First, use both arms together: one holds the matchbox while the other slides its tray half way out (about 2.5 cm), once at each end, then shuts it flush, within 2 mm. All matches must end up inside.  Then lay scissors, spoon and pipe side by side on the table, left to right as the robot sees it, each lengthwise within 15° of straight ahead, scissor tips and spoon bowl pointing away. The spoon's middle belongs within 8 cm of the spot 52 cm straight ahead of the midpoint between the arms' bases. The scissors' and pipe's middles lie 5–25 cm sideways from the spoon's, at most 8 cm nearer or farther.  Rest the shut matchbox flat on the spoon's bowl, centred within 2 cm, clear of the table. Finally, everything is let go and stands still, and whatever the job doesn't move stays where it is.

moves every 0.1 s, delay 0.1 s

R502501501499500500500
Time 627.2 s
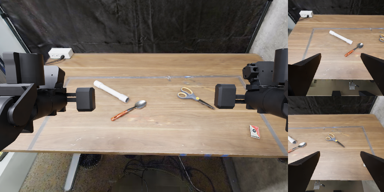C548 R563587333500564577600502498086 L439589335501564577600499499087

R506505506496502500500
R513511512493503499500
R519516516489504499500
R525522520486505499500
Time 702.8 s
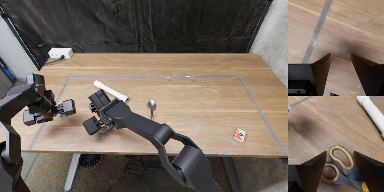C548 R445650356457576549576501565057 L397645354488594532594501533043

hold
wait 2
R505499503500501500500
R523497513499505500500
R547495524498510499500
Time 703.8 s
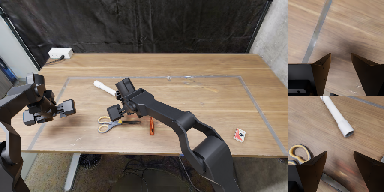C548 R483646371474579556591501541057 L397645354488594532594501533043

R636494511495528499500
R639497495495530500500
R636499479495530500500
R628501463495530500500
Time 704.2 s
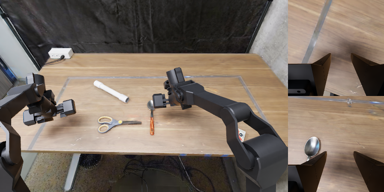C548 R538643371498583556600502501057 L397645354488594532594501533043

R618504451495529500500
R601506443496527500500
R584508440496525501500
R566509442496521501500
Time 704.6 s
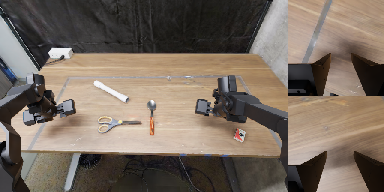C548 R576644353516586549595501468057 L397645354488594532594501533043

R549508450497518501500
R533507461498513500500
R518505476499508500500
R506501491
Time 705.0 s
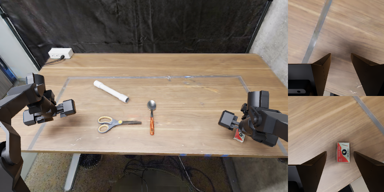C548 R595646334526587541584500446057 L397645354488594532594501533043

R501499498
hold
hold
hold
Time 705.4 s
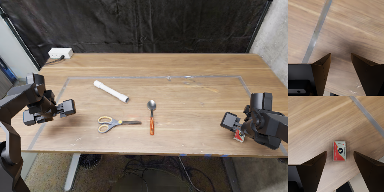C548 R595646334526587541584500446057 L397645354488594533594501533043

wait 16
L501500502
L504500508501497499500
L509499516502494499500
L516498523504492499500
L521498529505490499500
L526498534506488498500
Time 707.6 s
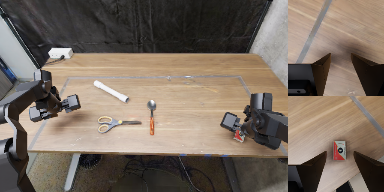C548 R595646334526587541584500446057 L402645363485592535591498542043

L532498537507486498500
L537497538508485497500
L542497538510485496500
L546498536510485495500
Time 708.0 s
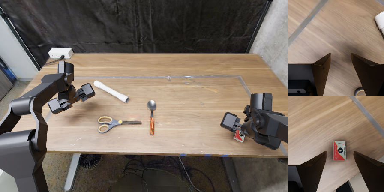C548 R595646334526587541584500446057 L416644377480589542580490559043

L548498534511485494500
L550498531511485493500
L548498526511486493500
L547498522510488493500
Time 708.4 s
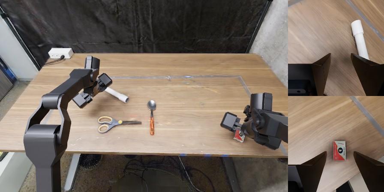C548 R595646334526587541584500446057 L433643389477584549567477570043

L542498518509490493500
L535498513507492494500
L526500509505494496500
L515500505503496498500
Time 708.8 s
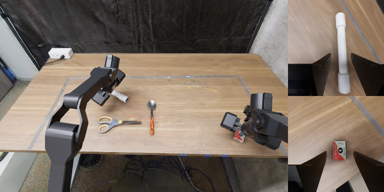C548 R595646334526587541584500446057 L449642395477580556554463575043

L506501502
hold
hold
hold
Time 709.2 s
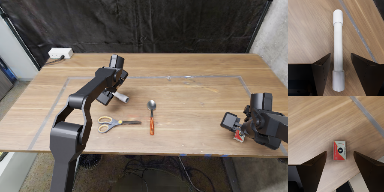C548 R595646334526587541584500446057 L451643396476579556553462576043

hold
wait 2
L496503504501499501500
L494506508
L492508510502498502500
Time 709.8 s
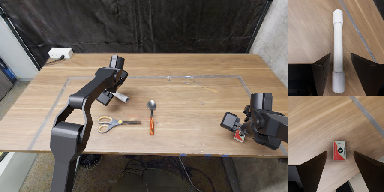C548 R595646334526587541584500446057 L450644397475578557552462576043

L491507510502498502500
L495504506
L496505506501499502500
L493507508501498502500
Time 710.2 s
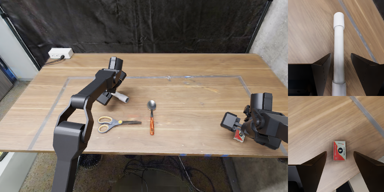C548 R595646334526587541584500446057 L447646400472577558552462576043

L493509508
L496508507501499501500
L498509506
L499509507
